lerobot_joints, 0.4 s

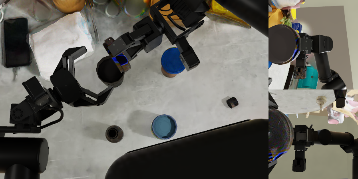R joints -53 -24 64 -60 75 -73 -38, 358 45 247, -34 94 -6, -2 6 100, 88. L joints 19 23 -7 -113 18 -1 -54, 348 70 246, 36 -93 -1, -93 -36 0, 106. Camera 161 42 899, 17 -4 -98, -24 -97 0
{"right_j1.pos": -52.7, "right_j2.pos": -23.7, "right_j3.pos": 64.4, "right_j4.pos": -60.4, "right_j5.pos": 75.1, "right_j6.pos": -73.3, "right_j7.pos": -38.0, "right_grip.pos": 83, "left_j1.pos": 18.8, "left_j2.pos": 22.9, "left_j3.pos": -7.1, "left_j4.pos": -113.0, "left_j5.pos": 17.8, "left_j6.pos": -0.9, "left_j7.pos": -53.9, "left_grip.pos": 100}

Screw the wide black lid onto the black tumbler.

{"right_j1.pos": -56.5, "right_j2.pos": -26.7, "right_j3.pos": 68.7, "right_j4.pos": -65.5, "right_j5.pos": 57.3, "right_j6.pos": -71.1, "right_j7.pos": -8.7, "right_grip.pos": 44, "left_j1.pos": 23.3, "left_j2.pos": 22.8, "left_j3.pos": -5.1, "left_j4.pos": -111.2, "left_j5.pos": 16.5, "left_j6.pos": -5.1, "left_j7.pos": -52.5, "left_grip.pos": 89}
